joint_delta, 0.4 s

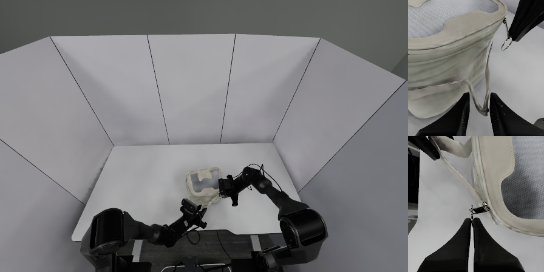R joints 14 89 -53 28 54 -95, 257 -155 129, 3 42 -91, 100 4 5, 2. L joints -71 104 -33 -36 -42 5, 209 -47 94, 62 -62 -48, -62 -76 18, 22. Camera -89 -34 904, 70 -3 -71, -3 -100 1

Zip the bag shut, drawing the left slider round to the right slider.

R467510459462515442498 L532491518584512472486
